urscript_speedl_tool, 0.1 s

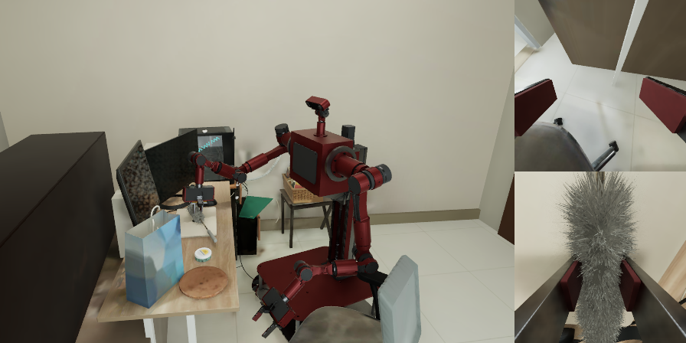R -317 822 1604, -9 99 -14, -89 -14 -44, 31. L 14 1089 1101, -67 67 -31, -41 1 91, 92. Base. Camera 866, 0 34 94, 100 0 0

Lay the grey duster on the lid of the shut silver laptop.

speedl(in_tool([0.000, 0.000, 0.000, 0.00, 0.00, 0.00]), a=5) # right
rq_move(62) # right
speedl(in_tool([0.000, 0.000, 0.000, 0.00, 0.00, 0.00]), a=5) # left
rq_move(0) # left
set_base([0.000, 0.000, 0.00])
